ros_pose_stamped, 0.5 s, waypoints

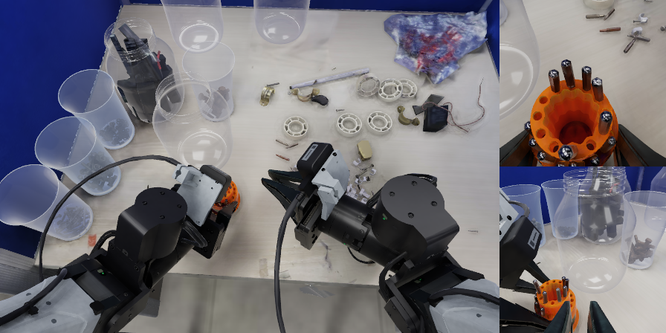R 242 -11 131, 53 82 -20, 84 -55 -2, 13. L 245 78 42, 72 -40 -57, -49 -87 -1, 53. Camera 51 4 564, 44 4 -90, 5 -100 -2
right_pose: {position: {x: 0.2419, y: -0.0110, z: 0.1314}, orientation: {x: -0.683, y: -0.362, z: -0.553, w: 0.309}}
right_gripper: {position: 0.0131}
left_pose: {position: {x: 0.2445, y: 0.0777, z: 0.0423}, orientation: {x: 0.857, y: -0.226, z: 0.448, w: 0.115}}
left_gripper: {position: 0.0532}

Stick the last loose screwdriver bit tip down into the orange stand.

right_pose: {position: {x: 0.2420, y: -0.0112, z: 0.1304}, orientation: {x: -0.685, y: -0.363, z: -0.553, w: 0.305}}
right_gripper: {position: 0.0122}
left_pose: {position: {x: 0.2438, y: 0.0781, z: 0.0407}, orientation: {x: 0.858, y: -0.229, z: 0.445, w: 0.114}}
left_gripper: {position: 0.0718}
